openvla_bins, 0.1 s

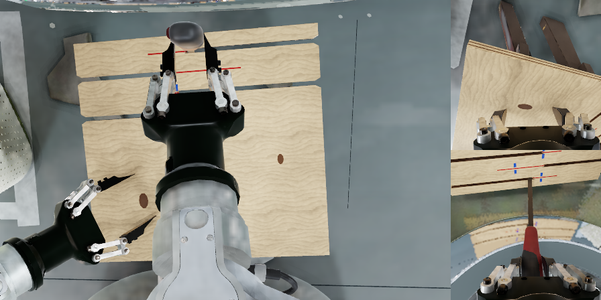R -37 -109 551, -8 -80 59, -100 8 -2, 29. L -123 69 770, 67 -38 64, -43 -90 -8, 66. Camera 954, -12 14 -98

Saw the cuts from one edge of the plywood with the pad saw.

127 127 142 128 128 128 0 128 128 128 128 128 128 172
